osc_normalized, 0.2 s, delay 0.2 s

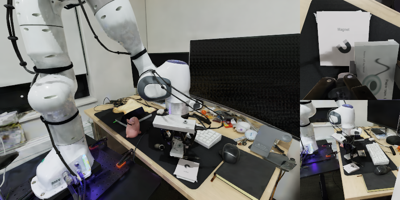R 251 -339 86, 2 -2 -100, -20 98 -2, 48. Camera -214 -557 488, 75 56 -35, 59 -81 -4

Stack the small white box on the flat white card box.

[-0.006, -0.012, -0.079, 0.001, -0.005, -0.001, 0.81]
